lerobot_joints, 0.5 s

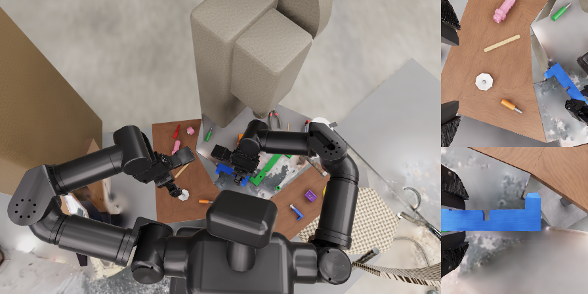R joints 86 -165 -69 -96 -121 65 -32, 328 -21 42, 0 0 -100, 93 -37 0, 28. L joints 34 109 51 -141 121 75 14, 255 233 220, 8 -15 -99, -87 -50 0, 70. Camera 20 58 1302, 32 1 -95, 6 -100 1
{"right_j1.pos": 85.6, "right_j2.pos": -164.7, "right_j3.pos": -69.3, "right_j4.pos": -96.2, "right_j5.pos": -121.2, "right_j6.pos": 64.6, "right_j7.pos": -31.9, "right_grip.pos": 34, "left_j1.pos": 33.7, "left_j2.pos": 108.8, "left_j3.pos": 50.8, "left_j4.pos": -140.8, "left_j5.pos": 121.0, "left_j6.pos": 75.0, "left_j7.pos": 13.9, "left_grip.pos": 85}

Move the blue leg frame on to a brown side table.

{"right_j1.pos": 87.5, "right_j2.pos": -166.5, "right_j3.pos": -71.0, "right_j4.pos": -93.4, "right_j5.pos": -120.3, "right_j6.pos": 66.5, "right_j7.pos": -31.9, "right_grip.pos": 0, "left_j1.pos": 33.7, "left_j2.pos": 108.8, "left_j3.pos": 50.8, "left_j4.pos": -140.8, "left_j5.pos": 121.0, "left_j6.pos": 75.0, "left_j7.pos": 13.9, "left_grip.pos": 84}
